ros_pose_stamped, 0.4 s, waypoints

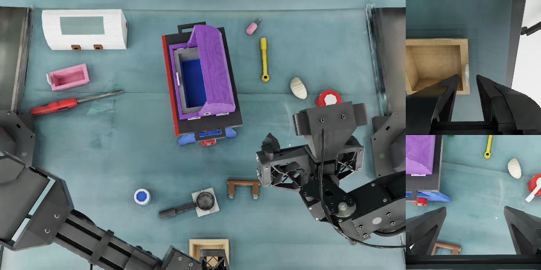R 0 -148 209, 70 13 -71, 18 -98 0, 64. L -260 -14 53, 1 2 -100, -100 -1 -1, 20. Camera -155 2 783, 26 0 -97, 1 -100 0
right_pose: {position: {x: -0.0005, y: -0.1477, z: 0.2090}, orientation: {x: -0.920, y: -0.082, z: -0.382, w: 0.036}}
right_gripper: {position: 0.0644}
left_pose: {position: {x: -0.2599, y: -0.0145, z: 0.0530}, orientation: {x: -0.710, y: 0.704, z: 0.005, w: 0.009}}
left_gripper: {position: 0.0195}

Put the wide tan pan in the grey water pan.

right_pose: {position: {x: -0.0003, y: -0.1475, z: 0.2092}, orientation: {x: -0.920, y: -0.082, z: -0.382, w: 0.036}}
right_gripper: {position: 0.0650}
left_pose: {position: {x: -0.2595, y: -0.0160, z: 0.0489}, orientation: {x: -0.710, y: 0.704, z: -0.001, w: 0.001}}
left_gripper: {position: 0.0209}
